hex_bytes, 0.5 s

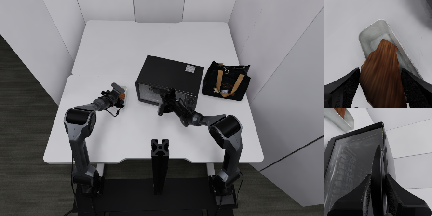R 22 858 616, -55 21 81, 10 -94 31, 22. L -253 982 662, 0 78 62, 81 36 -46, 64. Camera 1045, 2 85 52, 100 -2 0

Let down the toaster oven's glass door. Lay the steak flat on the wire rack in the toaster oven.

91070070B7F08B080BD968177B67178198567CC6EA
